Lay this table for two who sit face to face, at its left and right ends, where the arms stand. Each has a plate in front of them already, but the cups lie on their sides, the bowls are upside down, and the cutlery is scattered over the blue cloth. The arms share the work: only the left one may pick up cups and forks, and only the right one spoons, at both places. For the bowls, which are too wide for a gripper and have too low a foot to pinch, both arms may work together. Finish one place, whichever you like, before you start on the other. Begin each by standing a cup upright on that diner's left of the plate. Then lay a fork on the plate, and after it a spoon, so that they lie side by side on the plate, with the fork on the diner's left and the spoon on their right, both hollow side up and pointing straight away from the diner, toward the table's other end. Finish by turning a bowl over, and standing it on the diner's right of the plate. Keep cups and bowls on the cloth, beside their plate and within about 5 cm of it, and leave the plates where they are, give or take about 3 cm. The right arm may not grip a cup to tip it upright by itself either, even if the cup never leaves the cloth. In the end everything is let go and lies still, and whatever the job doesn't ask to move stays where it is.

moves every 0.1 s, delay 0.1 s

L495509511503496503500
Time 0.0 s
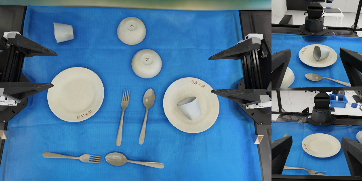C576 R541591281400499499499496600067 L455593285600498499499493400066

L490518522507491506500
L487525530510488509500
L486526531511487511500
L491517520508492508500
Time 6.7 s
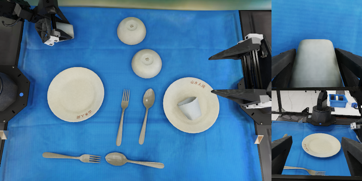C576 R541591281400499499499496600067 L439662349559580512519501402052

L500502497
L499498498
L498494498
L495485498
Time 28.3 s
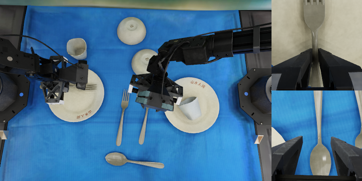C576 R513649271486583447403499524038 L441663294509600501499501400006

R493496500496497501500
R493496501496496501500
R495494502497498502500
R496490502498500502500
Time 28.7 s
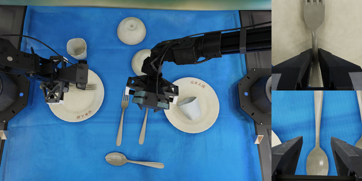C576 R511651270490582443402501519038 L441663294508600501499501400006

R497489502
R497490502
R497489502
R497489502
R497490501
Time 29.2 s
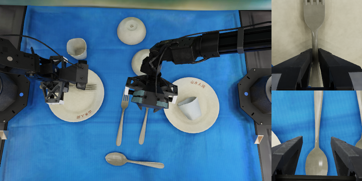C576 R511651271490581443402501519038 L441663294508600501499501400006

R498491501
R499493500
R499496500
R499498501
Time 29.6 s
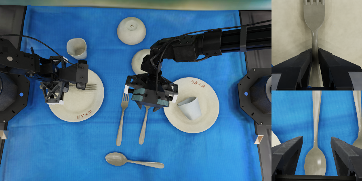C576 R511649271488581443402500520038 L441663294508600501499501400006

hold
hold
hold
R501507499 L500500500500500500517
R502515499 L501499500500500499517
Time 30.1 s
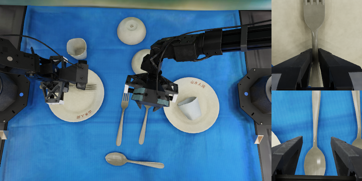C576 R510649271488581443402499520038 L441663294508600501499501400009

R503522497 L501499500500500499513
R506530495 L500498500
R507533493 L500496500
R507533490499499497500 L499494501
